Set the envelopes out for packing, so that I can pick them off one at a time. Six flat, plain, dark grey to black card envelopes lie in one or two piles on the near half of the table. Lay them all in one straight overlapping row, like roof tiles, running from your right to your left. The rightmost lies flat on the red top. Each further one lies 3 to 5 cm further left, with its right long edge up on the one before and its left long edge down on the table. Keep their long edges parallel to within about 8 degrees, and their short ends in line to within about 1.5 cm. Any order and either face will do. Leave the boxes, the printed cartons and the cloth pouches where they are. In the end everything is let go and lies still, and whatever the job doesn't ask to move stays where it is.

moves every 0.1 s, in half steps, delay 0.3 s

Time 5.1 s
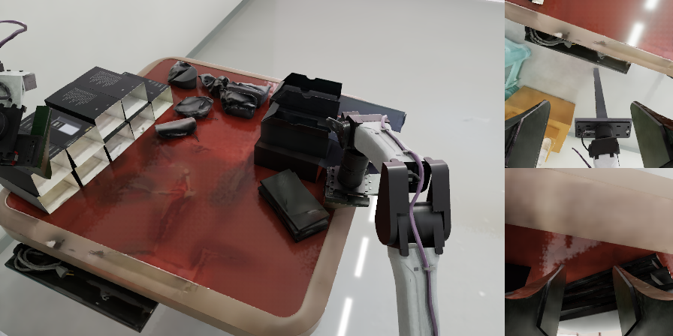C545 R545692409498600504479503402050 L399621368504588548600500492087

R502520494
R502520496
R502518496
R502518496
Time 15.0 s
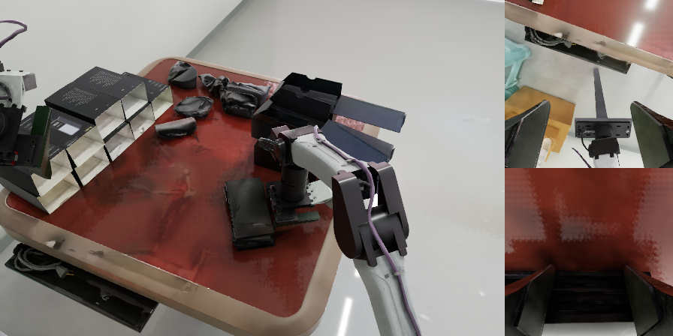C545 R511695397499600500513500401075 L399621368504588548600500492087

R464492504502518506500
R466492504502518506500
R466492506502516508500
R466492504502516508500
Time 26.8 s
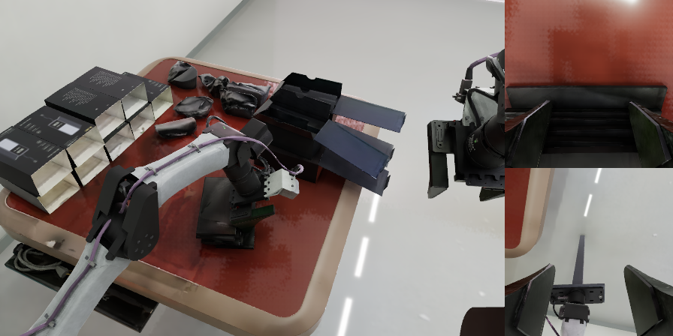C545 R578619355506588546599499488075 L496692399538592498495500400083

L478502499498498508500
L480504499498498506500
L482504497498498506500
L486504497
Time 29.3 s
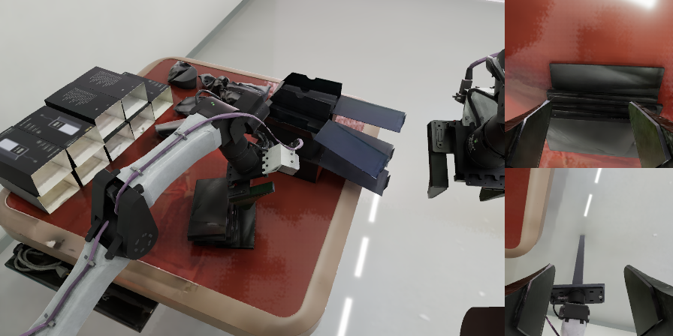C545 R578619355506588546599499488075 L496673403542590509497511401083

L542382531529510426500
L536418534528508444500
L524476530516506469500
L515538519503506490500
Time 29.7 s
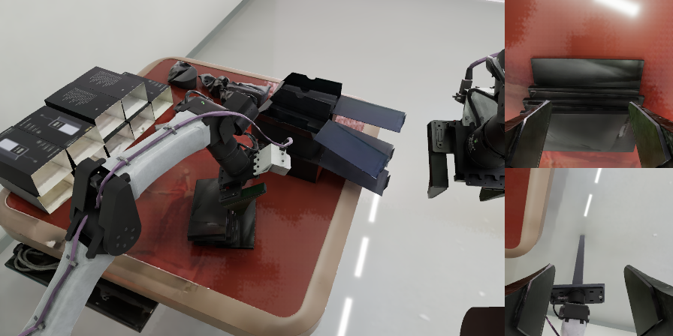C545 R578619355506588546599499488075 L492673399548587501497503400083

L500580508492506504500
L504590506490506505500
L508592506490506505500
L512568507492506502500
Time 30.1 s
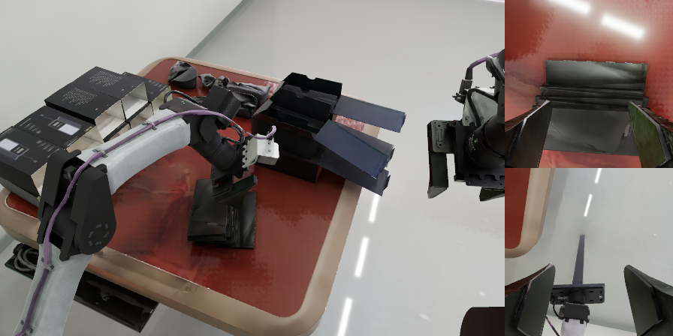C545 R578619355506588546599499488075 L491671400558582504499506400083

L516546507496504498500
L517524509500504496500
L517512511502504494500
L517508511504504494500
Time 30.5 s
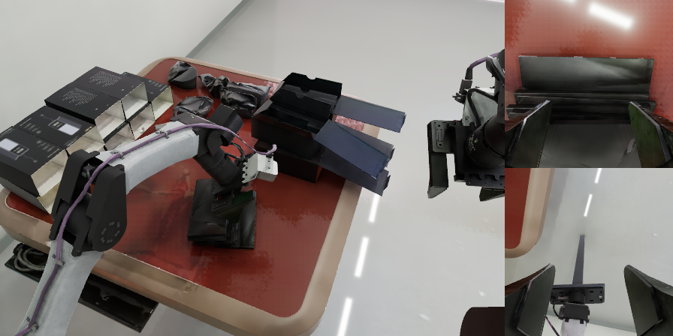C545 R578619355506588546599499488075 L489684399552585497498498400083

L517508511504504494500
L517508511504504494500
L517510511504504494500
L517508511502504494500
L515504509502504494500
L514496507502502494500
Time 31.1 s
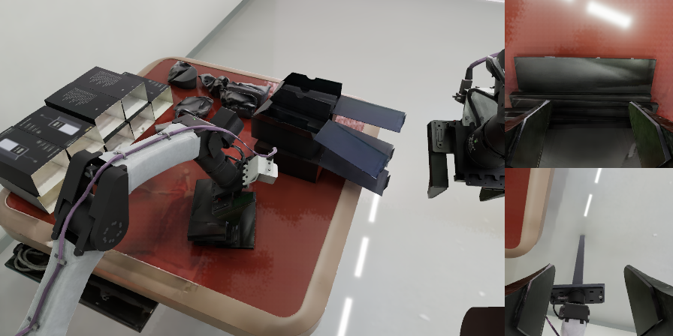C545 R578619355506588546599499488075 L489685399552585497498497400083

L512486507504502494500
L510486505
L508488502
L504490500
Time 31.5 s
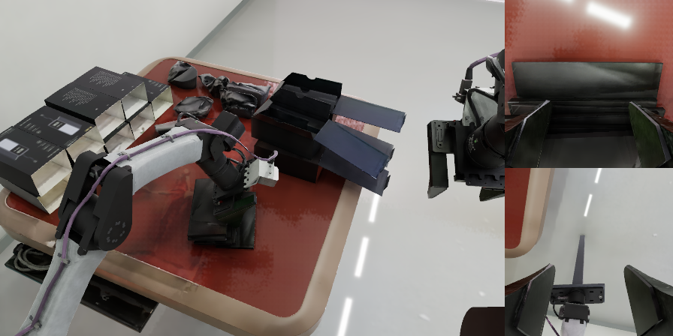C545 R578619355506588546599499488075 L490688400553585496497497400083

L502492500
L502492500
L502494500
L500494500
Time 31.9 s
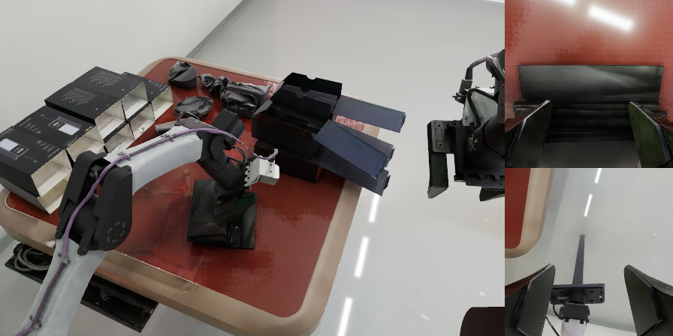C545 R578619355506588546599499488075 L491687400554584497496498400083

L498496498
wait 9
L498500498
L498502498
L498506500498500502500
L500506502
L502508504
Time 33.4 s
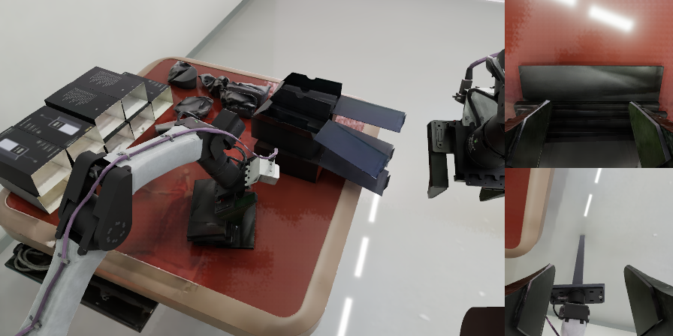C545 R578619355506588546599499488075 L491687400554584497496498400083

L502510504
L502510504
L502510504
L502510502
L502510502
L502510504
L500508504
L502508504
L502508502
L502510502
L498514500
L498512498
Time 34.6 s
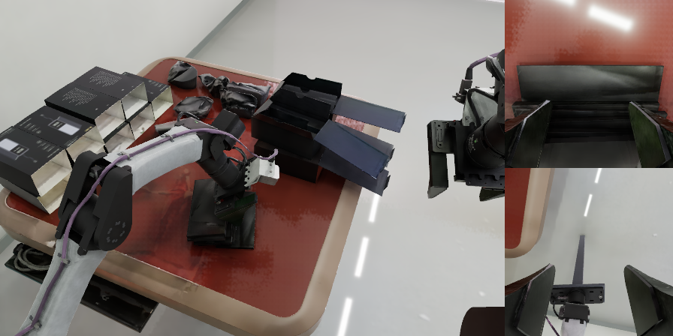C545 R578619355506588546599499488075 L491687401554584497496499400083

L498506498
hold
hold
L498502500500500504500
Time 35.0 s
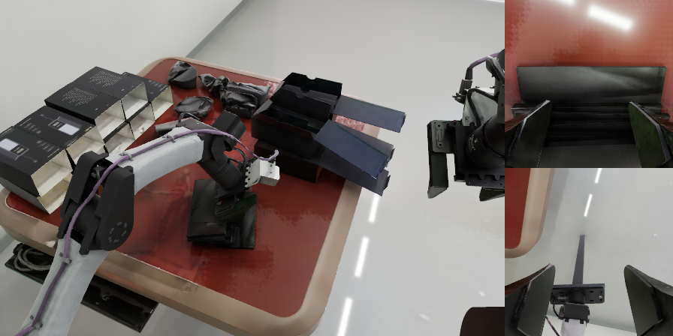C545 R578619355506588546599499488075 L491688401554584496496498400083

L496502500
L492504500500500506500
L484504499499498510500
L480504499501500512500
L476506497501498514500
L470506494499498516500
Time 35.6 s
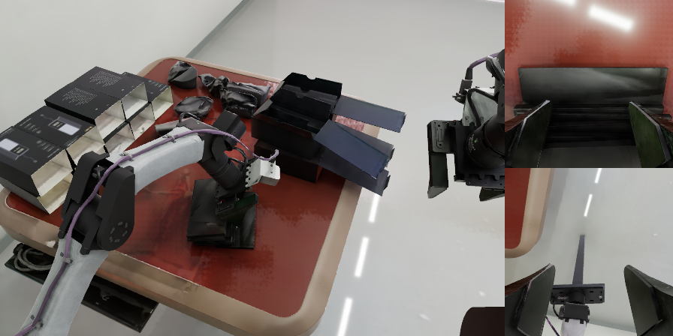C545 R578619355506588546599499488075 L491688401554584497496499400083

L468506494499498518500
L464506492497500518500
L464506492497500518500
L468506492497500516500
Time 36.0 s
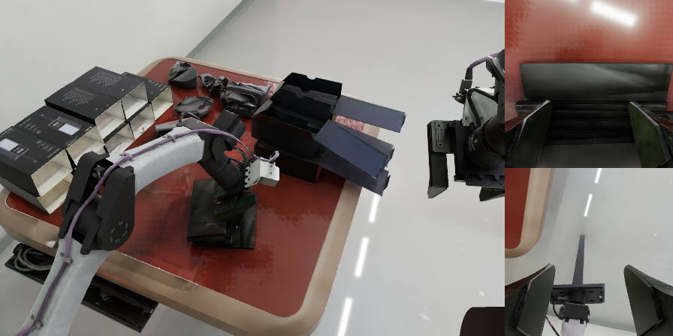C545 R578619355506588546599499488075 L490689402551586498496500400083

L468508492497498516500
L466508492497498518500
L464508494497498518500
L462506494497498518500
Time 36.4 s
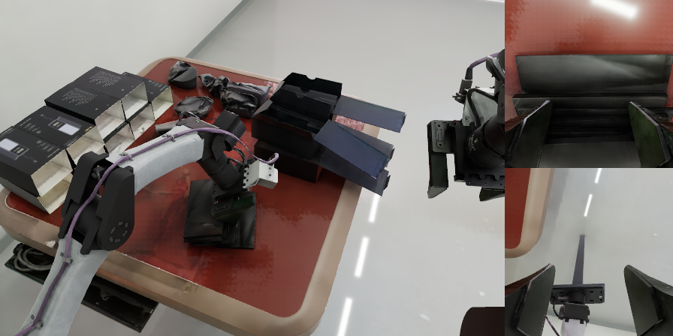C545 R578619355506588546599499488075 L488689401548588498495500400083

L466506494497498516500
L468508494497498514500
L472506494497496512500
L474506496497496510500
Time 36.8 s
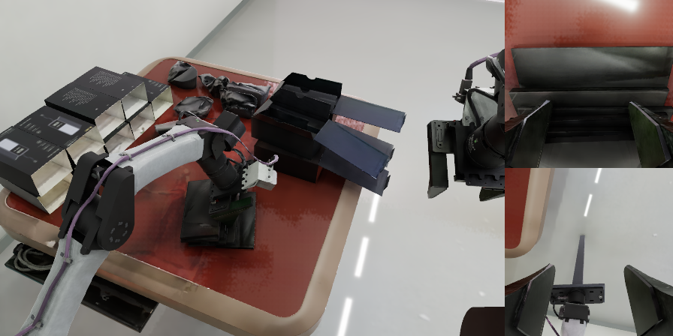C545 R578619355506588546599499488075 L486689401544590498495500400083

L476506495497496510500
L476506495495496510500
L478504493496498508500
L482504495496498506500
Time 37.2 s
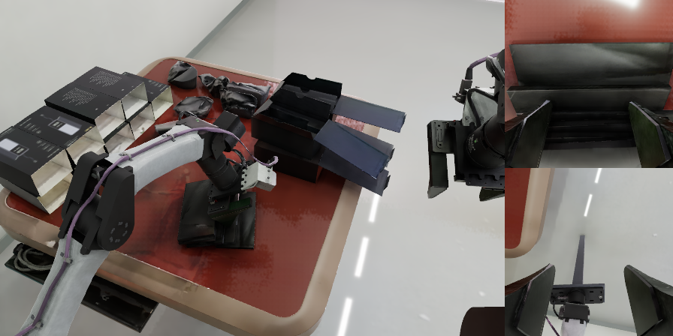C545 R578619355506588546599499488075 L485689401543590498495501400083

L490502497
L496502498
hold
hold
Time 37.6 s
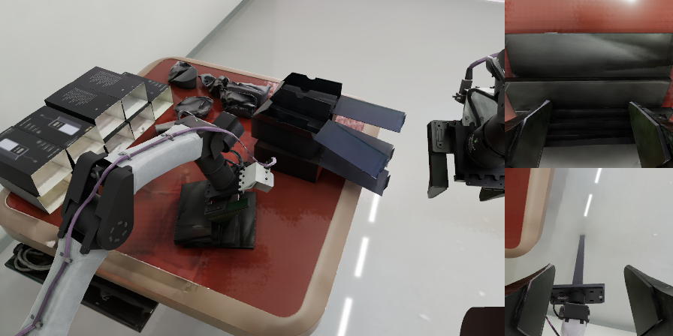C545 R578619355506588546599499488075 L483689401540592497496499400083

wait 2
L514474505506500494500
L527448510513500491500
L529416512515500489500
L529386514517500487500
L525374512517500485500
L518380503515500487500
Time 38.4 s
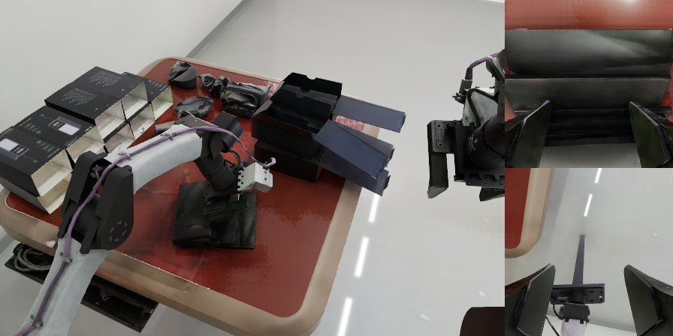C545 R578619355506588546599499488075 L482689401539592498496499400083

L524388499516502471500
L534382506521504455500
L538384506526506443500
L545384519530508438500
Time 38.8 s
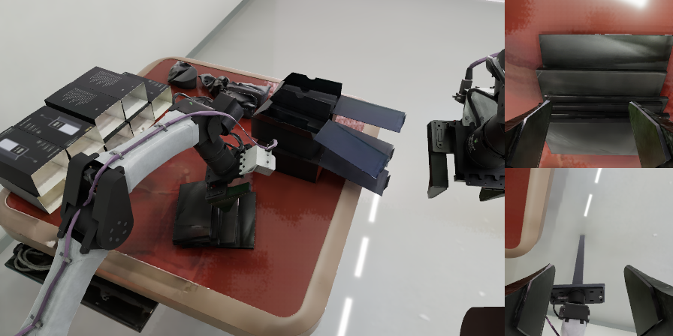C545 R578619355506588546599499488075 L484678404543590503496505400083

L523440519519504457500
L507494514507502478500
L494542502494502494500
L488568493488502503500
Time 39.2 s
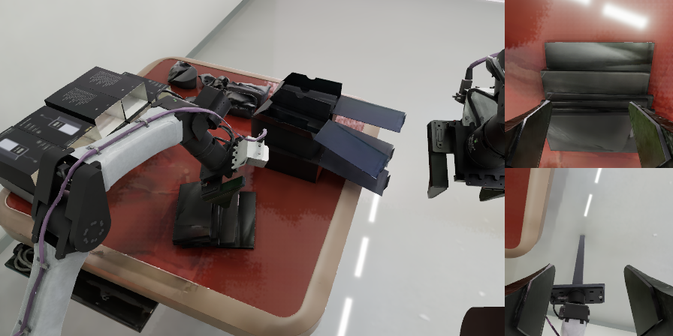C545 R578619355506588546599499488075 L485670402556583505496509400083

L496572496488502503500
L500576496488502503500
L504560494490502501500
L506540498494502498500
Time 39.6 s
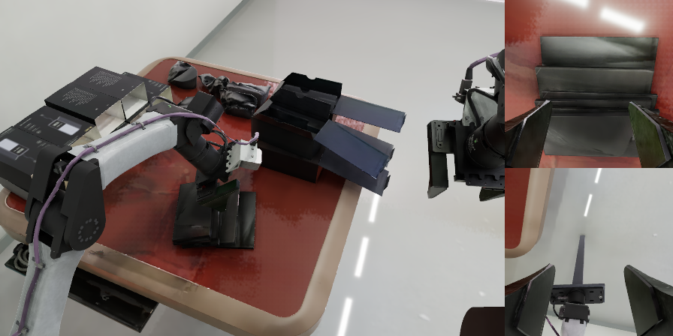C545 R578619355506588546599499488075 L482676402556583503497505400083

L508518502
L510508505502502494500
L510502505502502494500
L510502505502502494500
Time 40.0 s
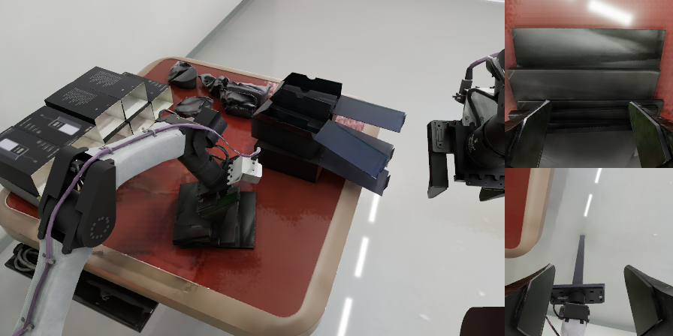C545 R578619355506588546599499488075 L481686400552585497497498400083

L510502505502502494500
L510502505502502494500
L510502505502502494500
L510502503502502494500
L508500502
L506498500
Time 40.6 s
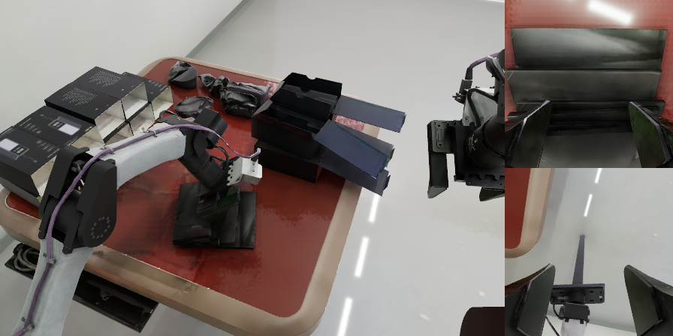C545 R578619355506588546599499488075 L481686400552585497497498400083

L504496500
hold
hold
hold
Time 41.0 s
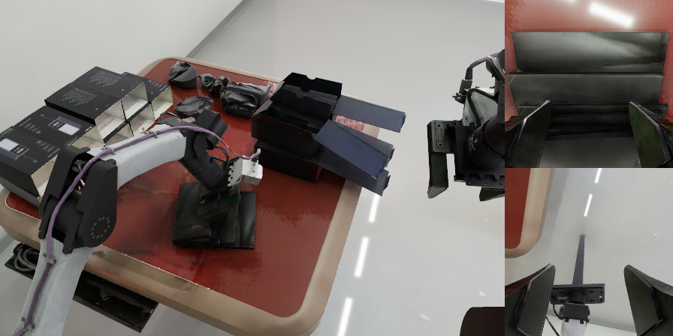C545 R578619355506588546599499488075 L482687401554584497496499400083

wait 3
L500496500
L500496502
L498496502
L496496502
L492498502
L488498501498500502500
L486498501
L484498499498500504500
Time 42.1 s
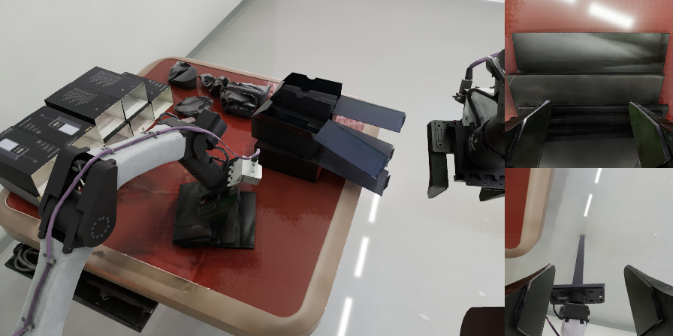C545 R578619355506588546599499488075 L482687401554584497496499400083

L482500499500500506500
L476502497499502510500
L472504494497500512500
L468504494497500516500
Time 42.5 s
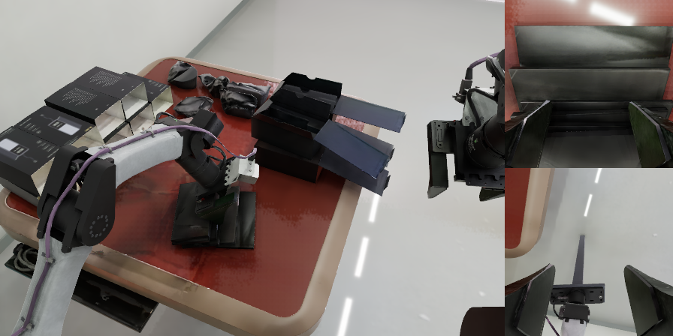C545 R578619355506588546599499488075 L480687402554584497497499400083

L470504494497500516500
L468504494499500516500
L468504496499498518500
L472504498499498516500
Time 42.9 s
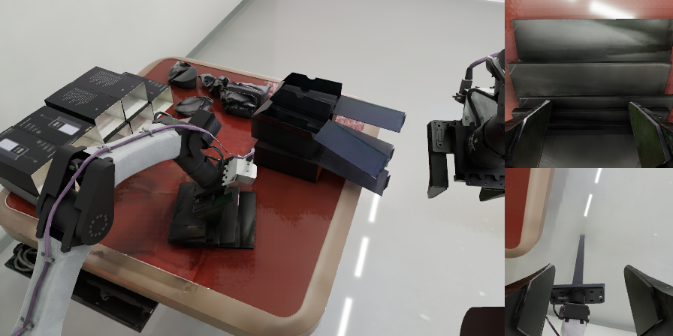C545 R578619355506588546599499488075 L478688402553585497496499400083

L470504496499498516500
L470504496499498516500
L472502498501498516500
L474502496499498516500
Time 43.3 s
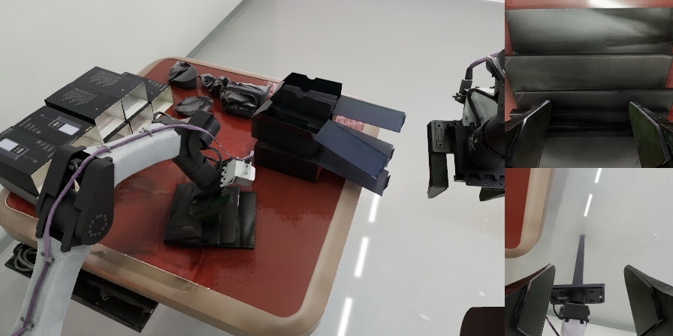C545 R578619355506588546599499488075 L477688401550586496495499400083

L476502497499498514500
L480500495499498512500
L482500495499498512500
L482500495499498510500
